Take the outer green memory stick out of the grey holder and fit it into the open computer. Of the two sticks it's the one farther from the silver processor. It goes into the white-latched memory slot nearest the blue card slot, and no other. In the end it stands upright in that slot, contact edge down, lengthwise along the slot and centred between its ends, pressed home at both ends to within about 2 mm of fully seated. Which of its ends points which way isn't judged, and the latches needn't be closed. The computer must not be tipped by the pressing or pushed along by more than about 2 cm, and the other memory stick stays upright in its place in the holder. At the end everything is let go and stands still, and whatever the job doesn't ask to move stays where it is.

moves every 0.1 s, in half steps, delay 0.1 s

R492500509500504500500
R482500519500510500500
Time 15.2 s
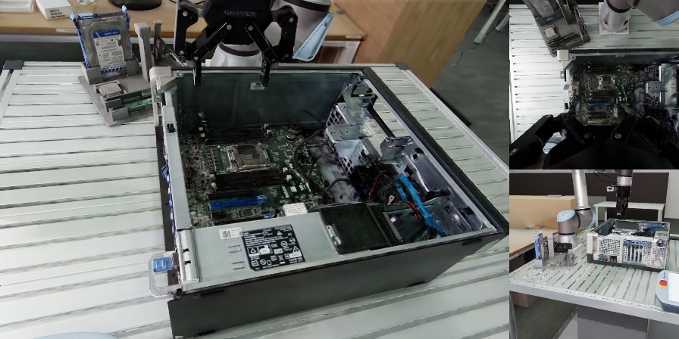C547 R500566346502600506598497520088

R459500543499522502488
R445500560499532502488
R422498585499544502478
R408498597499550502489
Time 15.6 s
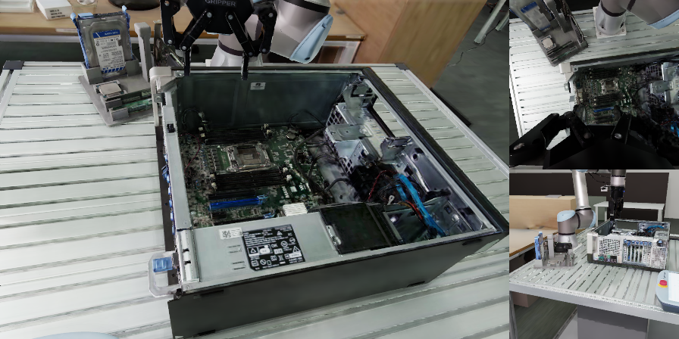C547 R491566356502600505600498502075

R399498608496556502478
R399500608498558503488
R399502608498562503478
R399506608499562502488
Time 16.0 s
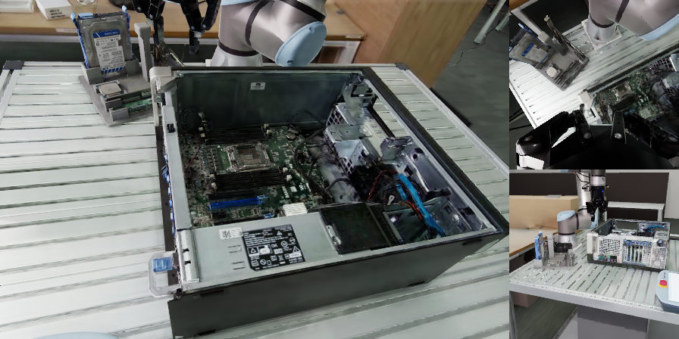C547 R472566375502600503594499467052

R405532602496562502482
R411556597497560501491
R432594572498554503490
R446612555499548502500
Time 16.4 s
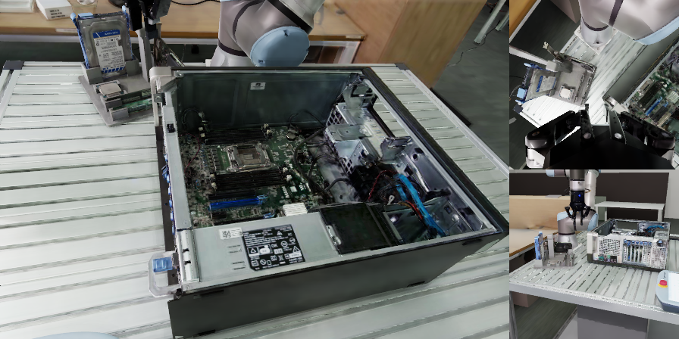C547 R456574393502600501575499434033

R473618530499538502500
R483610518500532500500
R497590505500518500500
R499578502500510500500
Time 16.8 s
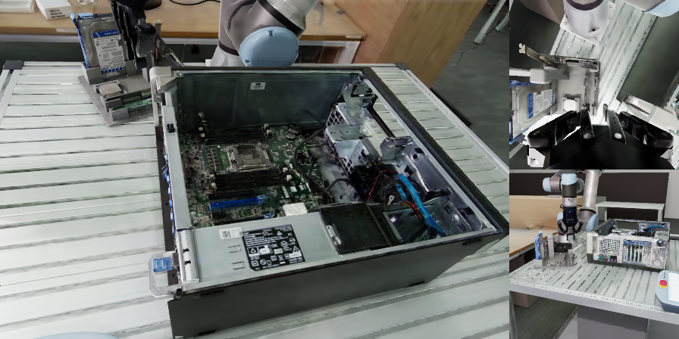C547 R452595396501600500560500420030

R499552502
R500540500
R500518500
R500508500
